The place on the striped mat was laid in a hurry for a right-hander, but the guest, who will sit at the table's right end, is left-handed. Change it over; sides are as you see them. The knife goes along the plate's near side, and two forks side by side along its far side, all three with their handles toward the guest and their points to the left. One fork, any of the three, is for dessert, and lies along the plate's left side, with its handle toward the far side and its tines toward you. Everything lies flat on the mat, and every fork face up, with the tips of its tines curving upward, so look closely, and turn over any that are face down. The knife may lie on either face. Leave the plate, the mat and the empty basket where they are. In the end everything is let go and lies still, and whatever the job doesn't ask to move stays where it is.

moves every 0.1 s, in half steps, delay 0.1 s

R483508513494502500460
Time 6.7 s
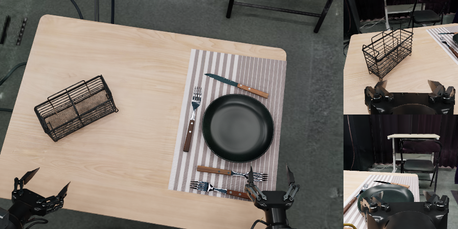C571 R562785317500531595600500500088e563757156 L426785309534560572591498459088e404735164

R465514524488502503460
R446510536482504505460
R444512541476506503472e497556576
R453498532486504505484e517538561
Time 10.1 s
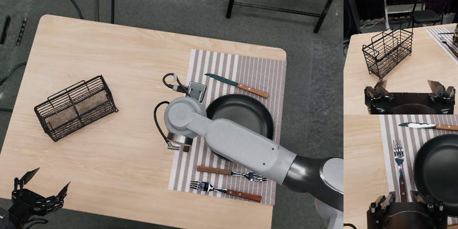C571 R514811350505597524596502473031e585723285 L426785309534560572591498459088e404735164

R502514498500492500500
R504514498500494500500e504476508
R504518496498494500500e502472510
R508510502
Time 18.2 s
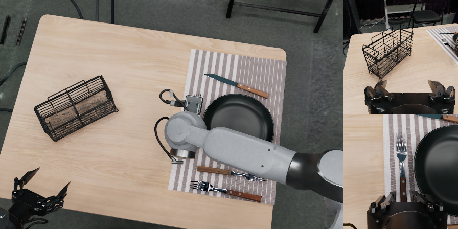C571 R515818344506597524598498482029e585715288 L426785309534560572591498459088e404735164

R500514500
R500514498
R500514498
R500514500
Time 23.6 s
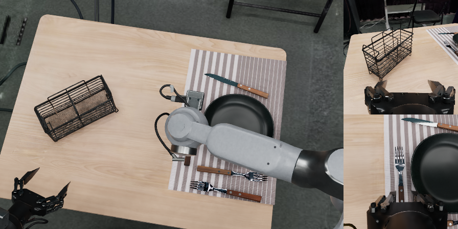C571 R515810344507597524598498482029e587711288 L426785309534560572591498459088e404735164

R500502496
R500502496
R500502496
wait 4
R498506498
R498512496502500502500
R496514496
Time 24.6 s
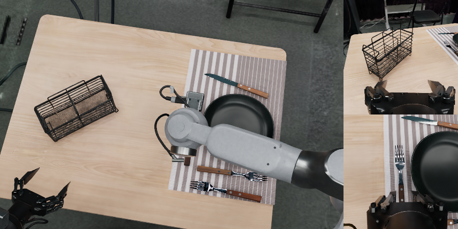C571 R515811344506597524598498482029e587712287 L426785309534560572591498459088e404735164

R498516494500500502500
R498516496500500504500
R500514496
R502514498
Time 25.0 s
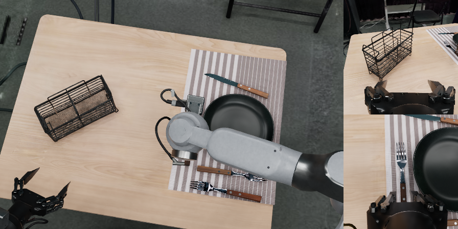C571 R515814343504597524598500481029e587713287 L426785309534560572591498459088e404735164

R498516498
R498514498
R500514500
R500516502
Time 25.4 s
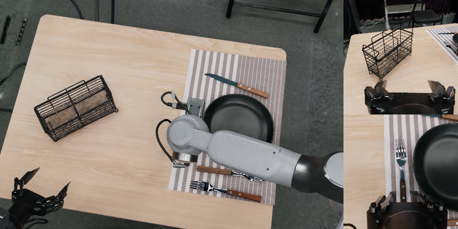C571 R514817342504597524598501482029e587715286 L426785309534560572591498459088e404735164

R502516502
R502514502
R500512502
R500512502
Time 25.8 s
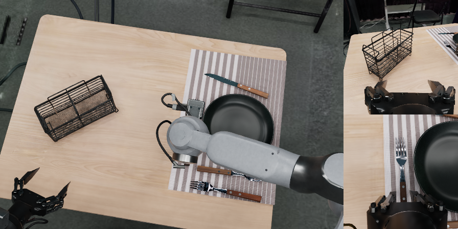C571 R514819342504597524598500482029e587716286 L426785309534560572591498459088e404735164

R500512502
R502508502
R500504502
hold
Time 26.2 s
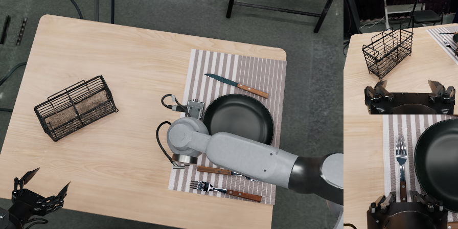C571 R514820342504597524598500482029e587716286 L426785309534560572591498459088e404735164

hold
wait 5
R500502500500500502471
R502504502500500502471
R504504502500500500482
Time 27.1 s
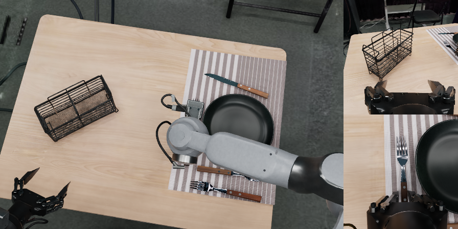C571 R514820342503597525598501482013e586716286 L426785309534560572591498459088e404735164

R502502500500500500488
R502502500500500500488
R502504500500500500488
R502500500
R502496500
R502494500
R502490500
R502486500
R498482500
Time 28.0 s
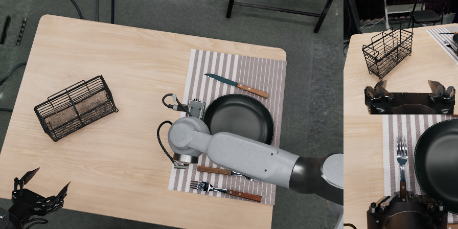C571 R515820342504597524598501482013e587716286 L426785309534560572591498459088e404735164

R496486502
R496490502
R498494502
R498494502
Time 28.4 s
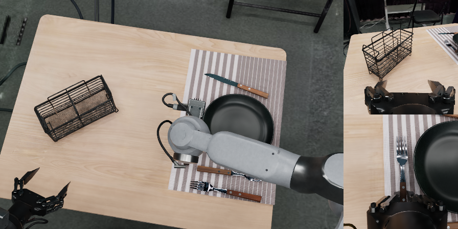C571 R514818342503597524598501482013e587715286 L426785309534560572591498459088e404735164

R498494502
R498494502
R498496500
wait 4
R500490500
R500482500
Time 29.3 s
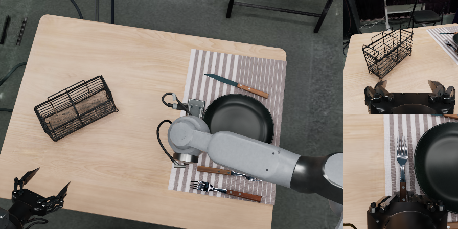C571 R514818342503597524598501482013e588715286 L426785309534560572591498459088e404735164

R500476502
R500476500
R500472502
R500470502
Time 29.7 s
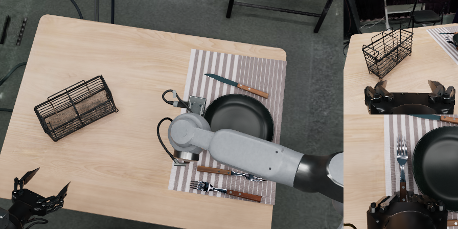C571 R515813342503597524598501482013e589712286 L426785309534560572591498459088e404735164

R506468510500496500490
R511470514500492498490
R519472523502488498490
R523476527502484498490
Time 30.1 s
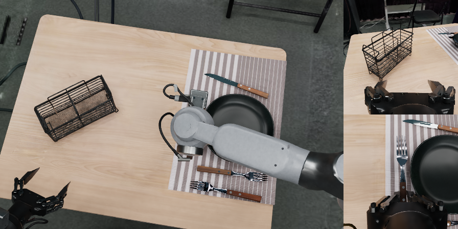C571 R516806345503597524599500488013e591708286 L426785309534560572591498459088e404735164

R534480535502480498490
R536486540504476496490
R542492542504474494490
R538496538502470496490
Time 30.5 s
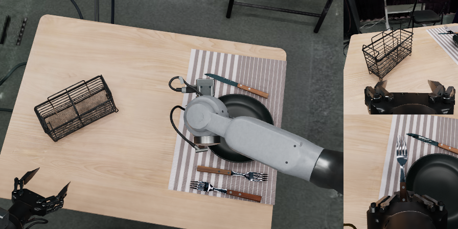C571 R522803352500596527600498506013e594704284 L426785309534560572591498459088e404735164

R540498538504470496490
R540500538504472494490e508460498
R536502534502472494490e496442506
R538500536504470494490
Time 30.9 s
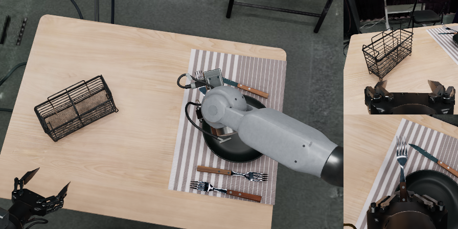C571 R528802359496596528596495529013e596697284 L426785309534560572591498459088e404735164

R538500534504470494490
R537502532504470492490e475426513
R538498534504470492490e476444509
R540498534504470494490
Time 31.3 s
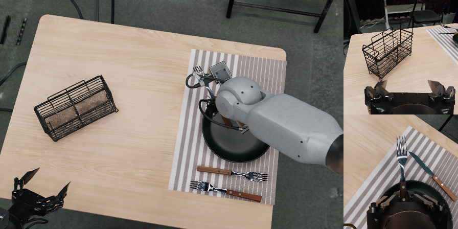C571 R535802366492595530584491553013e592684286 L426785309534560572591498459088e404735164

R538500534504470494490
R535502532502472494490e476468509
R536502534504472494490e467462514
R538498538506470492490
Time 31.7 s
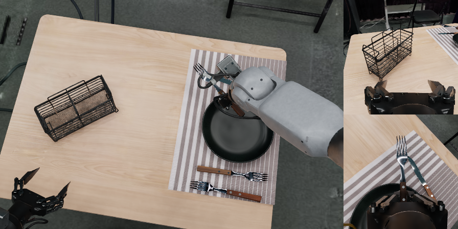C571 R539802371489595529572487569013e590679287 L426785309534560572591498459088e404735164

R540500536504470494490
R538500536504470496490
R540500538504470494490e473492513
R540500540504470494490e473500515
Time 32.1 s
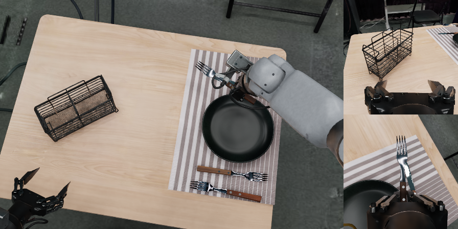C571 R546803378485595528554484583013e585677289 L426785309534560572591498459088e404735164

R542500544504470492490
R546504544504472494490
R544514542504472494490
R542516540504476494490
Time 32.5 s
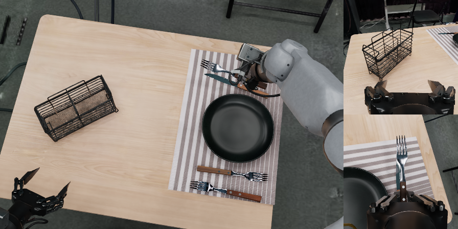C571 R553803386482594527532480592013e581680291 L426785309534560572591498459088e404735164

R536514534502482496490e496548508
R527518525502490498490e500546504
R517520519502496500490
R512522509500496498490
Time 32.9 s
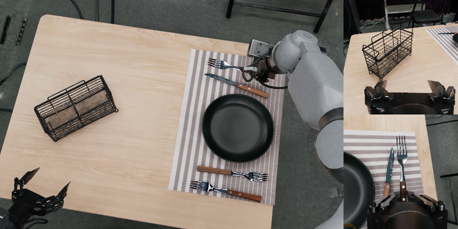C571 R558806391481594527523478595013e580687293 L426785309534560572591498459088e404735164

R508518508500494498490
R510516506
R510516506500496498490
R508516506
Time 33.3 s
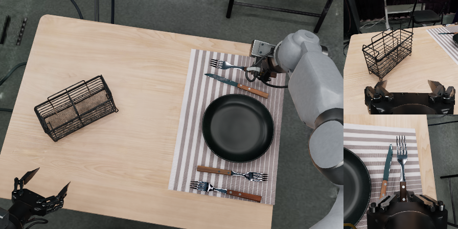C571 R559809393480594526520477595013e578692294 L426785309534560572591498459088e404735164

R508516506e500530500
R508512504500498500490e504524498
R502506502
R504502500
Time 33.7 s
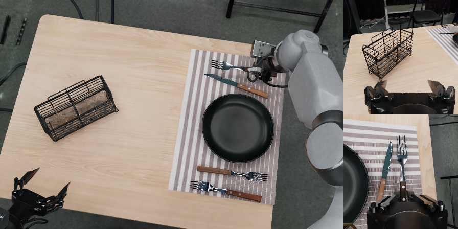C571 R560811394480594526519477596013e578695294 L426785309534560572591498459088e404735164

hold
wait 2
R502508502
R504512504
R504514504502500498490
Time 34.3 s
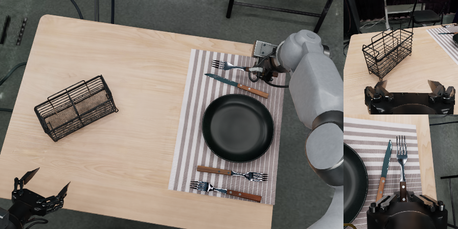C571 R561812394480594526519478596013e578696294 L426785309534560572591498459088e404735164

R500508504
R500510502
R502514500
R504514502502500500490
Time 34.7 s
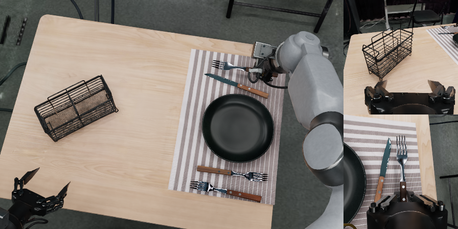C571 R561814394481594527519477595013e577699294 L426785309534560572591498459088e404735164

R502514502e506516496
R502516500
R500514502
R500512502
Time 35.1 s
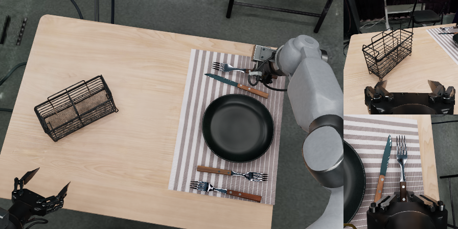C571 R562817394481594528519476595013e577702294 L426785309534560572591498459088e404735164

R496510502
R496512500
R498512500
R498506500
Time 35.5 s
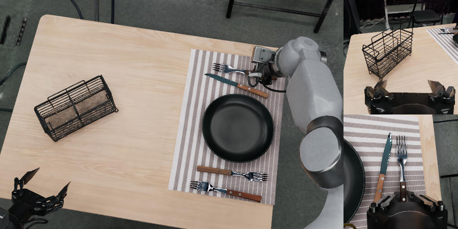C571 R562819394481594528519476595013e577704294 L426785309534560572591498459088e404735164

hold
hold
hold
hold
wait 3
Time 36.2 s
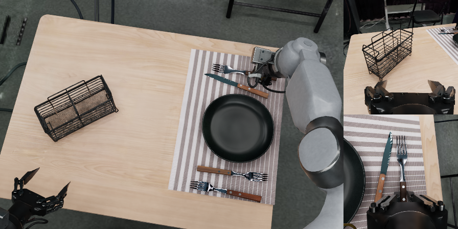C571 R562820394481594528519476595013e576704294 L426785309534560572591498459088e404735164

hold
R500500502500500500518
R500500502500500500518
R500500500500502500515
R502502496
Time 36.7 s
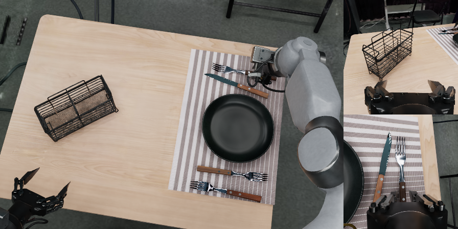C571 R562819395481594528519475595029e576704294 L426785309534560572591498459088e404735164

R500502498
hold
hold
R500476500
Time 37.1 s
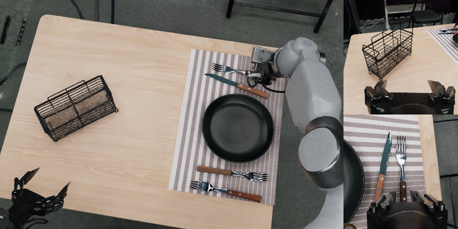C571 R562819395481594528519476595030e577702294 L426785309534560572591498459088e404735164

R500452500
R493428482
R486422461
R473448439496496502500
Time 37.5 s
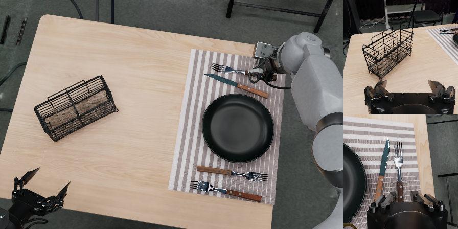C571 R562807392481594529521475595030e583693291 L426785309534560572591498459088e404735164

R467476429494496502500e553454468
R469490423494498500500e553468466
R474490455
R472494457498496502500
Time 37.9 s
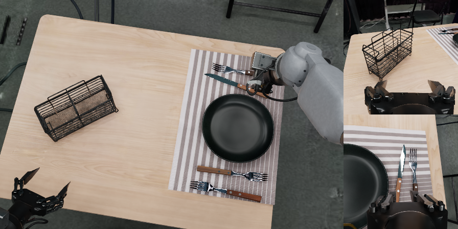C571 R556803379480595526520478596030e593682285 L426785309534560572591498459088e404735164

R477498443
R473498427496498502500
R480500451
R482500453496498502500
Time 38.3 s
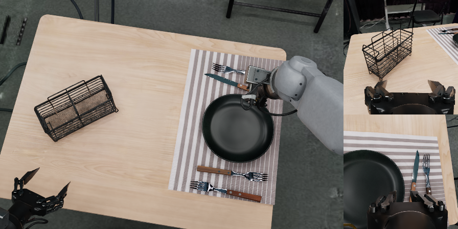C571 R552803369479595524519480596030e598679281 L426785309534560572591498459088e404735164

R481500443
R475502427496498502500e537496468
R480502451e525504479
R478500455496500504500
